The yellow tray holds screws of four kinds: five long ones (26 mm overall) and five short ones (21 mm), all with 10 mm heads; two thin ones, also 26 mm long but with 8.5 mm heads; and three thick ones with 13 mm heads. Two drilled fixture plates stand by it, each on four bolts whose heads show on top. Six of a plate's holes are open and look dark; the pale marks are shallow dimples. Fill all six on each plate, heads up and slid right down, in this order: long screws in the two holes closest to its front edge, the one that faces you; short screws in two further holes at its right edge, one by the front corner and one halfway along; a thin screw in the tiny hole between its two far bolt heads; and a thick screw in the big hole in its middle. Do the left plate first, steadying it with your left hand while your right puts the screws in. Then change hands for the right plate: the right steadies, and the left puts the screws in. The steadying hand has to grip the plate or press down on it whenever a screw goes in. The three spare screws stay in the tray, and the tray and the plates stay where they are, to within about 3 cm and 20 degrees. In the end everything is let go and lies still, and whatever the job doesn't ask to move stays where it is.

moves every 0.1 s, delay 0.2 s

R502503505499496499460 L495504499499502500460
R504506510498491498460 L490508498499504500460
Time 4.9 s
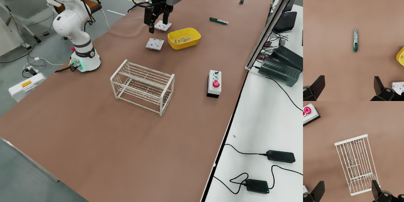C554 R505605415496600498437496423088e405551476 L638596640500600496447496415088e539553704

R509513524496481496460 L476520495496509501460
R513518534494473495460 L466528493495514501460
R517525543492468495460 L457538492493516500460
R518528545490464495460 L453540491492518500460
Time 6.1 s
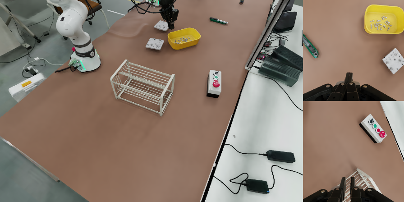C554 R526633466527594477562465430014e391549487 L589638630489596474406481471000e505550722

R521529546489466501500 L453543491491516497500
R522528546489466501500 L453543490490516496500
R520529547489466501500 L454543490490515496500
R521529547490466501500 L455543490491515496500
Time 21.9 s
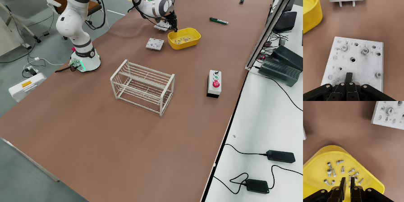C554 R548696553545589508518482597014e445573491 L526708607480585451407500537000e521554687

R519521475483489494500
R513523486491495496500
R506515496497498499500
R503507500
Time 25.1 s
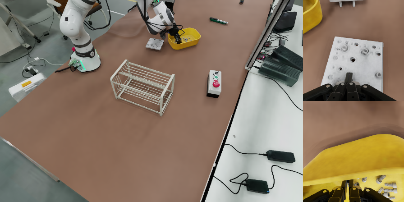C554 R557714541554584494498509600009e452582496 L526708607480585451407500537000e521554687

R477463523516509515491
R482482515511506512491
R480485521515507515491
R472483532522515522491
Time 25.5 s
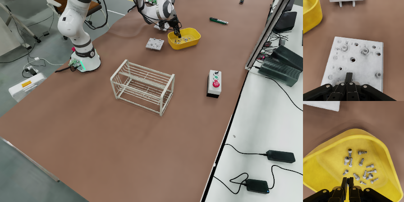C554 R550701548541591505509491599009e447575489 L526708607480585451407500537000e521554687

R463478541526517529491
R462484544525518533491
R464490545525519535491
R465495545522518537491
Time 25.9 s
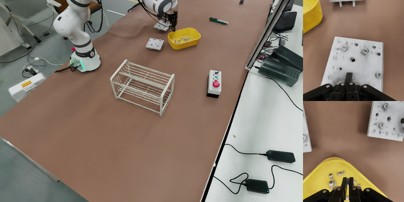C554 R537694564510595530544469584009e449578479 L526708607480585451407500537000e521554687

R464496544519518538491
R465502544515515536491
R469505541513512534491
R478512530508508524491
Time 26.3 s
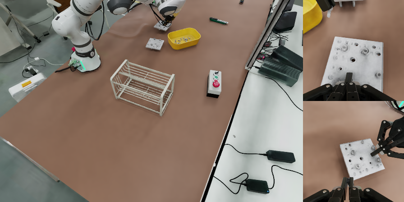C554 R521694582472577558579484559009e457591472 L526708607480585451407500537000e521554687

R487514521505504514491
R493509509502502505491
R498504504
hold
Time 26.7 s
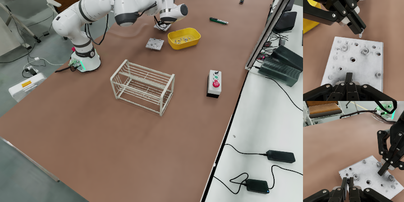C554 R513701592459562567586500552009e463603473 L526708607480585451407500537000e521554687

hold
R500498501
R500498501
R500498501
hold
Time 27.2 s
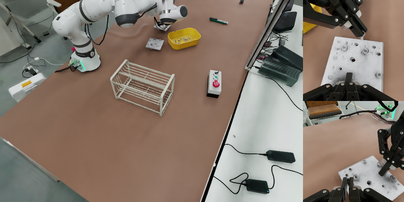C554 R513701592460563567586500552009e463604473 L526708607480585451407500537000e521554687

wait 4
R496501507 L500502501
R492503514 L500502502
R488504521 L500503503
R488504523 L500504504
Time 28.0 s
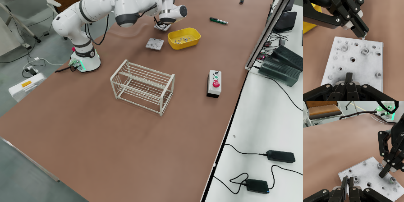C554 R512701594460562567586499552009e463604474 L526708607480585451407500537000e521554687

R492504516 L500505505
R495504511 L500506506
R499505502 L500506506
R500506499 L500506506
